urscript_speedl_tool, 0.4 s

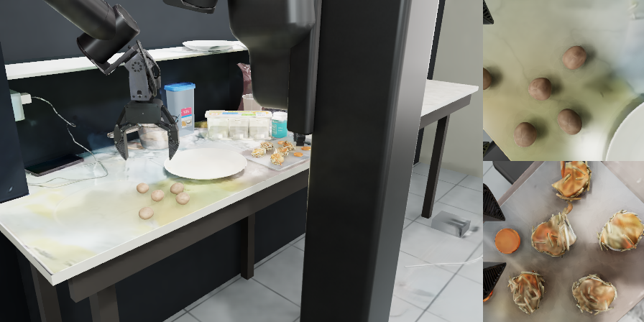R 193 460 1368, 0 100 0, -2 0 100, 41. L -227 399 1001, 0 100 0, 100 0 2, 103. Camera 517, 0 36 93, 100 -1 0

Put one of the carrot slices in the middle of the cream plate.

speedl(in_tool([0.001, -0.002, 0.048, 0.00, 0.00, 0.00]), a=5) # right
rq_move(154) # right
speedl(in_tool([0.000, 0.000, 0.000, 0.00, 0.00, 0.00]), a=5) # left
rq_move(0) # left
